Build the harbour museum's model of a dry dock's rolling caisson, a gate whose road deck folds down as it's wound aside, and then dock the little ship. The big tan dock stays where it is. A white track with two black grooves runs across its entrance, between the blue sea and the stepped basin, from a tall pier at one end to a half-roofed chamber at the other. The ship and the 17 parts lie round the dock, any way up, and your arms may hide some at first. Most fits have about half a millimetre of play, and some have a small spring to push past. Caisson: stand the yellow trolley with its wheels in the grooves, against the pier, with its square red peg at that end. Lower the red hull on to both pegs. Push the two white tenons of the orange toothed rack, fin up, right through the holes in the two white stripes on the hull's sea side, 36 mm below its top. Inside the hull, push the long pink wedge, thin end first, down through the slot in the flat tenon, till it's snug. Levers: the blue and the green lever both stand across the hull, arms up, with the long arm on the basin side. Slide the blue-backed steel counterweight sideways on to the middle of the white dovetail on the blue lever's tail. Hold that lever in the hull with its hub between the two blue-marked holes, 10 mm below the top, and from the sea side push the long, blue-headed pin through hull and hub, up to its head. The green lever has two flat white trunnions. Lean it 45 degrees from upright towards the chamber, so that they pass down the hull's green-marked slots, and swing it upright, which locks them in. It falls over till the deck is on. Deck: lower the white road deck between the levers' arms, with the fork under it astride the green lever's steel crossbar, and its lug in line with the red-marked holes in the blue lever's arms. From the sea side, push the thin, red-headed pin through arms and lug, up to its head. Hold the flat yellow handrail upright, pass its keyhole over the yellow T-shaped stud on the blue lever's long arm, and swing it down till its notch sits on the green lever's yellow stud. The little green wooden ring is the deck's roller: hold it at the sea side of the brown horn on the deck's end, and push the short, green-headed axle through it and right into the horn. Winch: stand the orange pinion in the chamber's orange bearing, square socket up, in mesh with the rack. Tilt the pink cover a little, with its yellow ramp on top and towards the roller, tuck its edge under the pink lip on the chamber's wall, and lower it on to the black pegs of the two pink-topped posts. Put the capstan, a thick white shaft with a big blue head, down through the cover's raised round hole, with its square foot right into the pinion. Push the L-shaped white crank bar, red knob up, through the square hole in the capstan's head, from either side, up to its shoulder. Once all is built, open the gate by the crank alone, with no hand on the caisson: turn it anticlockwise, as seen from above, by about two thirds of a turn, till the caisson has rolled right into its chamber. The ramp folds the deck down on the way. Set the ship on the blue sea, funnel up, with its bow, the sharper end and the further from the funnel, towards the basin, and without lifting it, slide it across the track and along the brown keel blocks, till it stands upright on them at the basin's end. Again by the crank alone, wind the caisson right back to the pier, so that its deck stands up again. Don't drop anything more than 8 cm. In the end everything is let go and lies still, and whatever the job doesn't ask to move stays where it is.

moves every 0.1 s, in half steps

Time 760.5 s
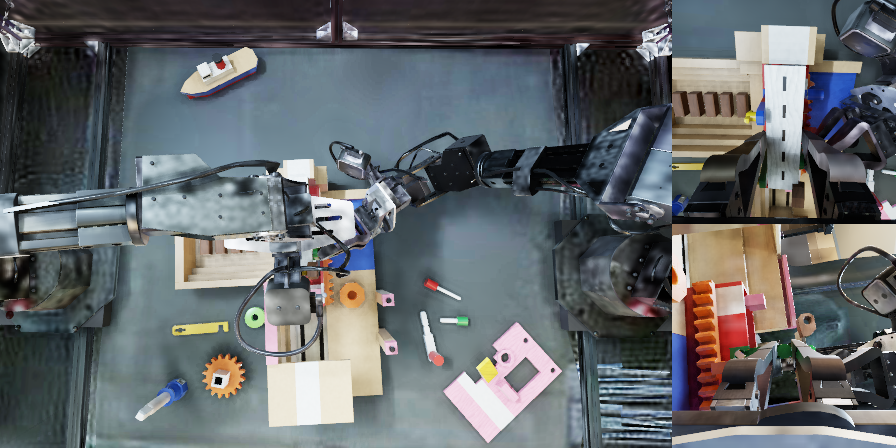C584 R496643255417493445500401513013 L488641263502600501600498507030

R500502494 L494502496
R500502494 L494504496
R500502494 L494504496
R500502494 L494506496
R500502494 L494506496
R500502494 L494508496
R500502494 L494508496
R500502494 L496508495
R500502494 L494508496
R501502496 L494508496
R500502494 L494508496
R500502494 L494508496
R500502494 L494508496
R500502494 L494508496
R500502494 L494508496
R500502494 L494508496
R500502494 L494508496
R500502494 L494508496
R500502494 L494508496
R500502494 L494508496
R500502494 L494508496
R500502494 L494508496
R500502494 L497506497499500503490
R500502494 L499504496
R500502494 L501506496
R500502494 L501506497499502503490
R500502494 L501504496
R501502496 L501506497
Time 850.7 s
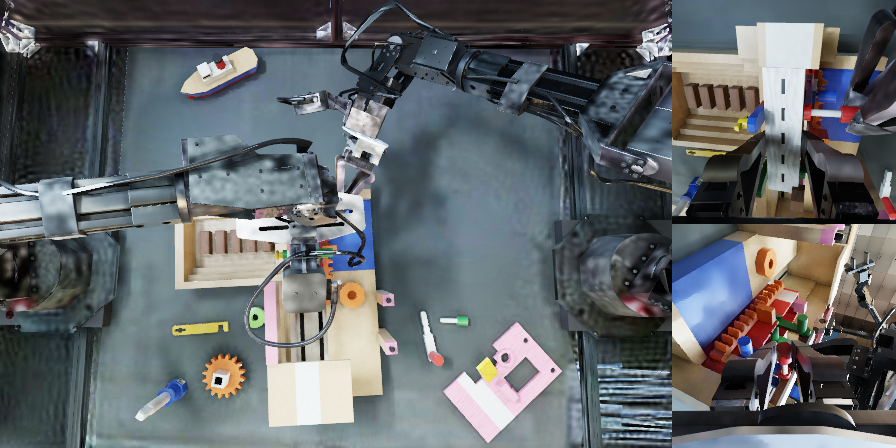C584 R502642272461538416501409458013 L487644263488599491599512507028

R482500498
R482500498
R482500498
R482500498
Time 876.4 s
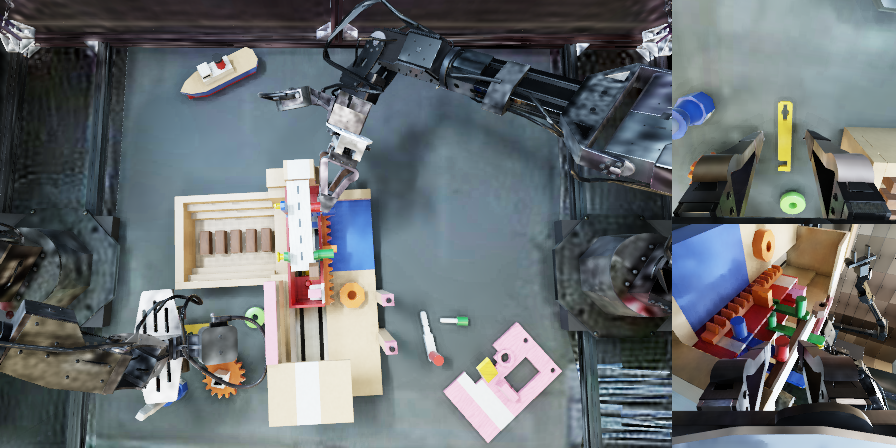C584 R496640274461538416502409458026 L438669224500600500492500600039

R525490530 L501522502
R533496516 L499520503
R536498501494500500500 L499516503
R539494491487498500500 L498512501
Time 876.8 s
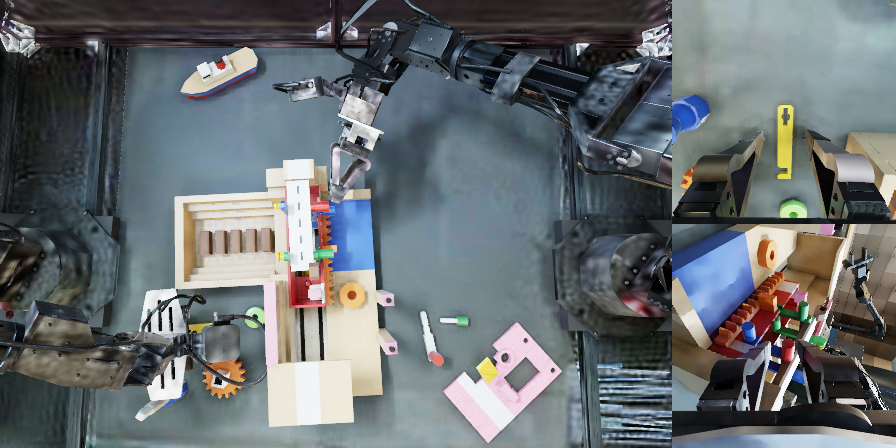C584 R500641277461537416501409459026 L438671224500600500492500600039

R536514488481498500500 L498508501
R531530485482500502500 L499504503
R522534490485500501500
R519540494489500497500
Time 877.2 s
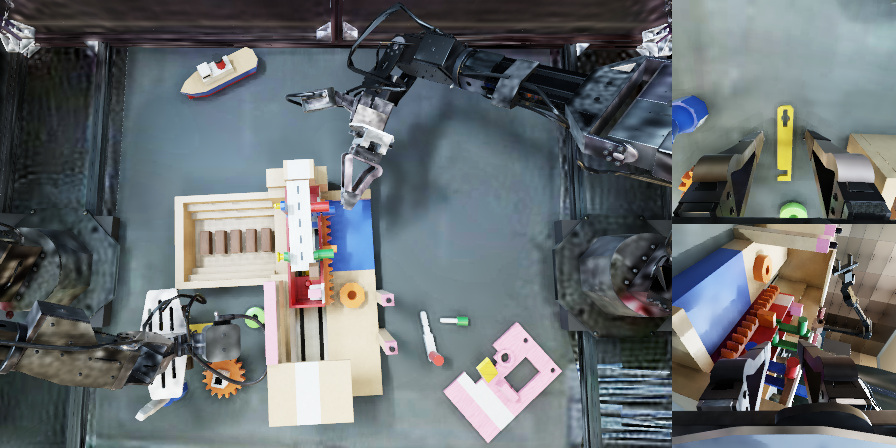C584 R505644274462529412503405468026 L438672224500600500492500600039

R515538495491502497500
R514538497492502496500
R512530498495502497500
R512524498495502497500
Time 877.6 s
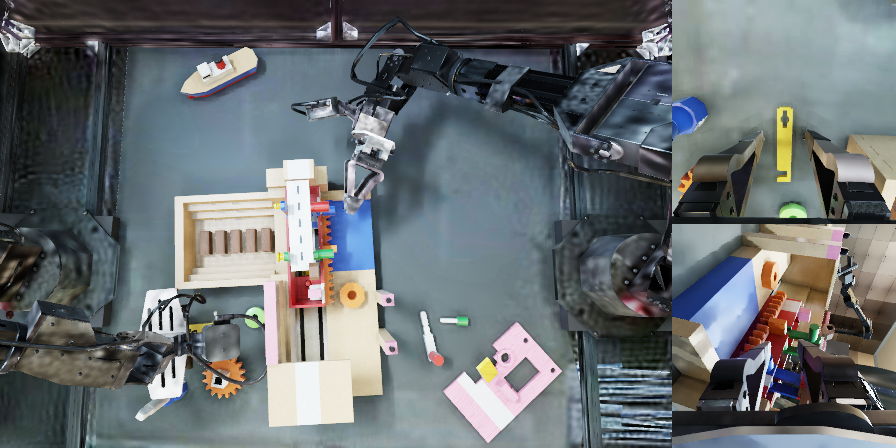C584 R506649273462526411502404471026 L438672224500600500492500600039

R512524498
R513524500
R511524501495502497500
R510522499
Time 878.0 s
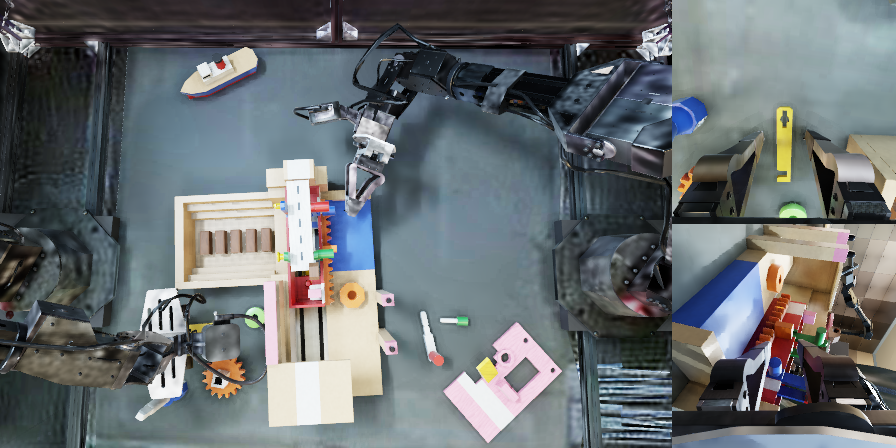C584 R506651273462525411502404472026 L438672224500600500492500600039

R512522498
R510516499
R509512501
R509508501
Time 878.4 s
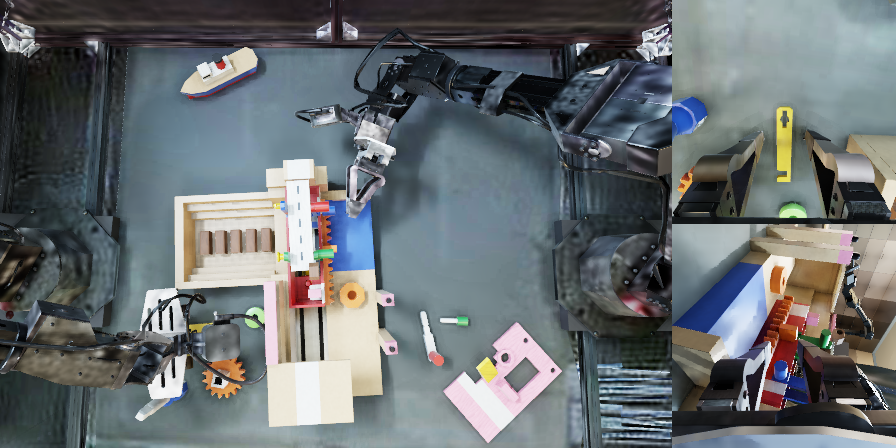C584 R507653272462525411502404473026 L438672224500600500492500600039

R509508501
R509508501
R509508501
R509508501
R509508501
R507506502
R504504501
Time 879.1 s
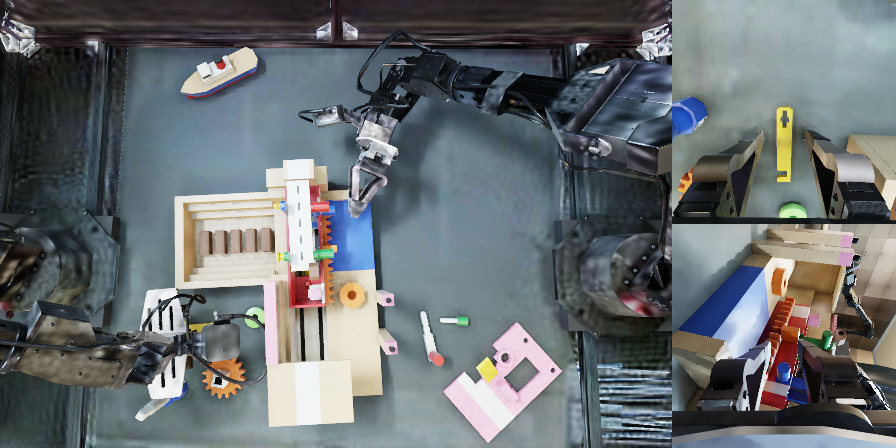C584 R508654272461524411501404473026 L438672224500600500492500600039

hold
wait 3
L502502499
L502506499
L500508500
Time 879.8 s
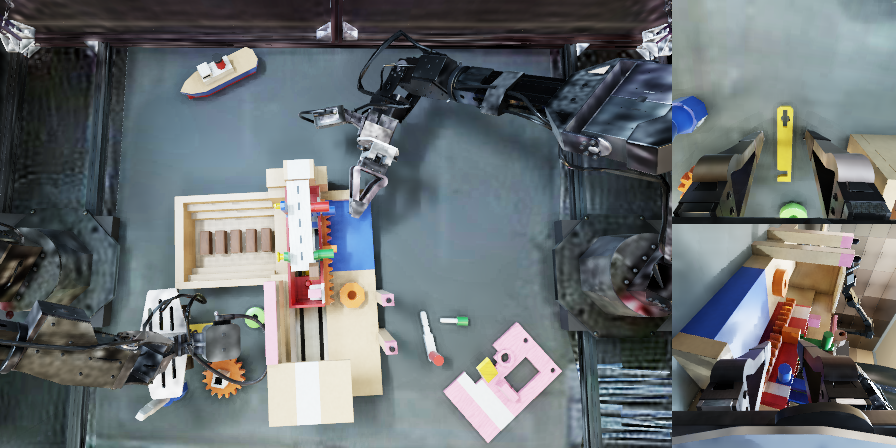C584 R508654272461524411501404474026 L438673224500600500492500600039

L498510501
L498510501
L498510501
L496510501
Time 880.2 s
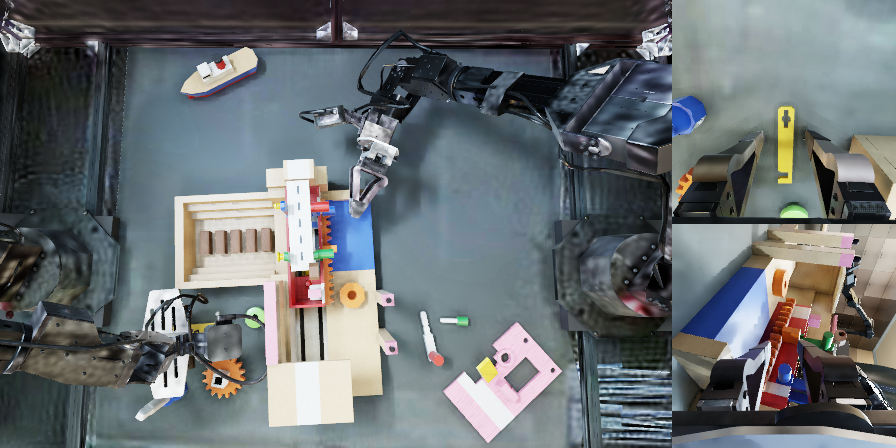C584 R508654272461524411501404473026 L438674224500600500492500600039

L496512501
L496510501
L497510503
L496510501
L496512501
L496512501
L495510504
L497510503
L496510501
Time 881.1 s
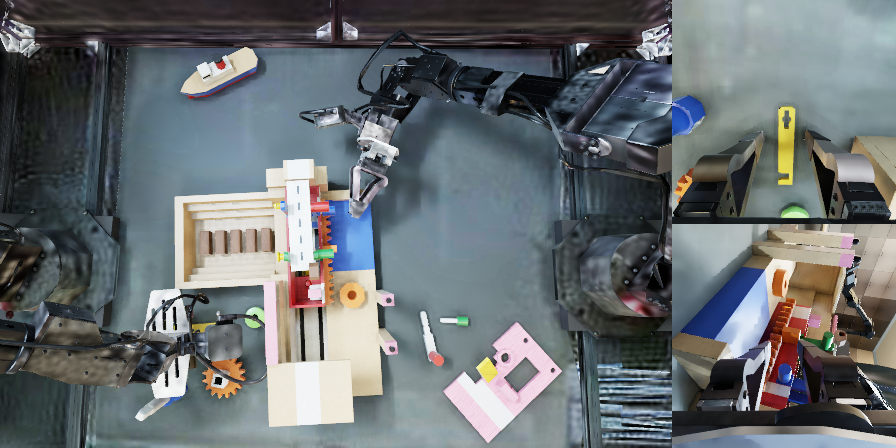C584 R508654272461524411501404473026 L438674224501600500492500600039

L496510501
L494510502
L495510504
L495510504
L496510501
L496510501
L496510501
L495510504
L495510504
L496510501
L496510501
L496508501
L495506504
L495504504
L494504502
L494504502
L494504502
L495504504
L495504504
L495504504
L495504504
L494504502
L496504501
L494504502
L495504504
L495504504
L494506502
L496504501
L494504502
L492504503
L495504504
L495504504
L496504501
L494506502
L494504502
L494504502
L495504504
L495504504
L494504502
L494504502
L496504501
L497504503
L495504504
L494504502
L494504502
L494504502
L496504501
L495506504
L497504503
L494504502
L494504502
L496504501
L497504503
L494506502
L492508503
L491508503
L493506504
L492506503
L492506503
L492506503
L493506504
L493506504
L492506503
L492506503
L492506503
L492506503
L493506504
L492506503
L492506503
L493506504
L492506503
L493506504
L492506503
L494506502
L497504503
L497504503
L497504503
L494504502
L494504502
L496504501
L495504504
L497504503
L494504502
L496504501
L496504501
L495504504
L495504504
L496504501
L496504501
L494504502
L494504502
L495504504
L495504504
L494504502
L494506502
L492508503
L492508503
L494506502
L494506502
L494506502
L494506502
L494506502
L494506502
L494506502
L494506502
L494506502
L494506502
L494506502
L494506502
L494506502
L494506502
L494506502
L494506502
L494506502
L494506502
L494504502
L497502503
L497504503
L495504504
L494504502
L494504502
L494504502
L497504503
L495504504
L494504502
L494504502
L496504501
L495504504
L495504504
L494504502
L494504502
L496504501
L495504504
L495504504
L494504502
L494506502
L492508503
L492508503
L494506502
L494506502
L494506502
L494506502
L494506502
L494506502
L494506502
L494506502
L494506502
L494506502
L494506502
L494506502
L494506502
L494506502
L494506502
L494506502
L494504502
L497504503
L497504503
L495504504
L494504502
L494504502
L494504502
L495504504
L495504504
L496504501
L496504501
L494504502
L494504502
L495504504
L495504504
L494504502
L494504502
L494504502
L495504504
L495504504503500501461
L496504501503500501461
L494504502501500502475
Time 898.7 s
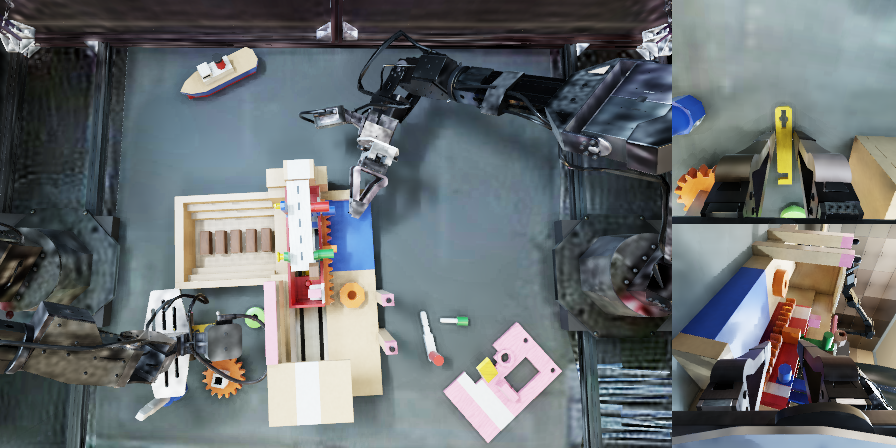C584 R508654272461524411501404473026 L438674224501600500492500600015

L495504504501500504486
L494506502501500504486
L494504502501500502486
L496504501
L494506502
L494506502
L494504502
L494504502
L494506502
L494506502
L494504502
L494506502
L494506502
L494504502
L494504502
L494504502
L494504502
L494504502
L496504501
L496504501
L496504501
L494504502
L496504501
L496504501
L496504501
L496496501
L494488502
L496480501
L502474499
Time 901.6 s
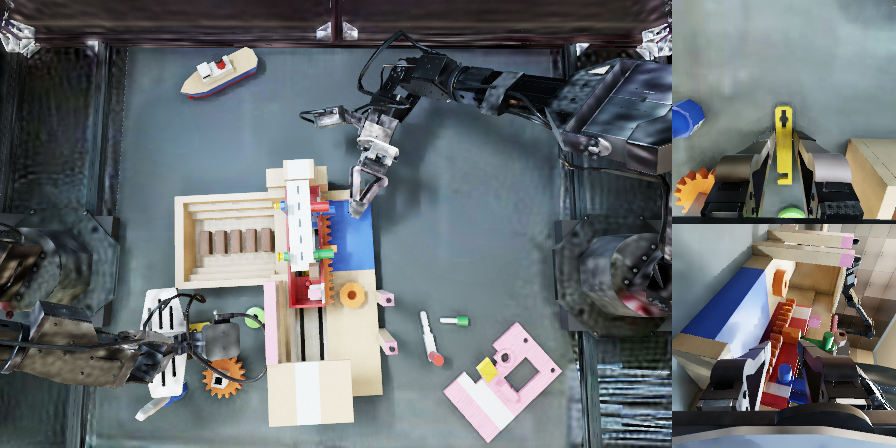C584 R508654272461524411501404473026 L437673224499600501491499600015

L506470498
L509468497
L513458494
L513450494
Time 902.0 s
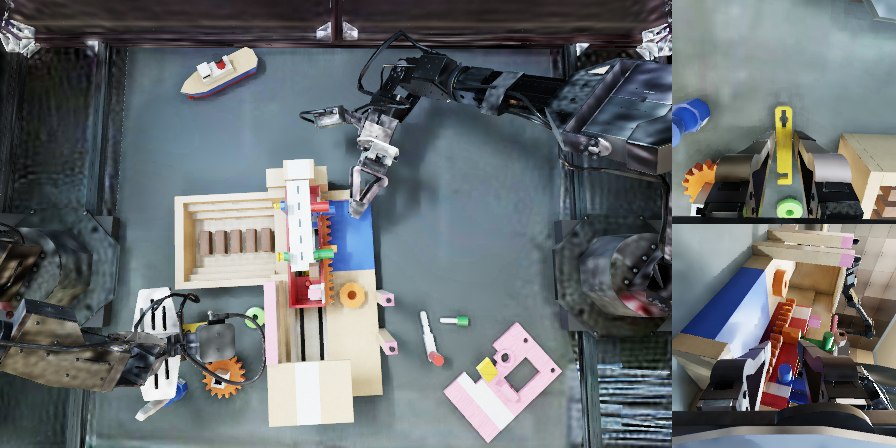C584 R508654272461524411501404473026 L436668225498600501491499600015

L513448494
L511452494
L511460494
L513466496
